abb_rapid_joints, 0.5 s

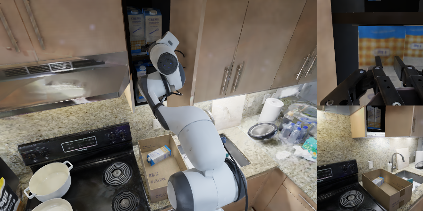R joints 16 -18 -12 -96 -20 163 17, 625 21 944, 99 -3 -10, 3 100 -1, 26. Camera -253 157 1198, 81 -15 -57, -18 -98 -1
MoveAbsJ [16.4,-17.7,-12.5,-96.1,-20.4,163.0,17.0], vmax, fine, tool0;
g_MoveTo 25.9;

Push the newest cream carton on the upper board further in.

MoveAbsJ [17.7,-5.8,-15.6,-84.5,-13.1,162.9,12.7], vmax, fine, tool0;
g_MoveTo 26.1;
